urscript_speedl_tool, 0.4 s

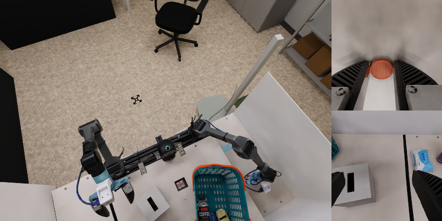R -198 861 -52, 37 62 -69, -89 1 -46, 93. L 592 1339 97, -3 100 2, -91 -2 -41, 31. Camera 1352, 0 91 42, 100 0 0

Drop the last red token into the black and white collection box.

speedl(in_tool([0.000, 0.000, 0.000, 0.00, 0.00, 0.00]), a=5) # right
rq_move(0) # right
speedl(in_tool([0.016, 0.034, -0.183, -0.04, 0.21, 0.12]), a=5) # left
rq_move(187) # left
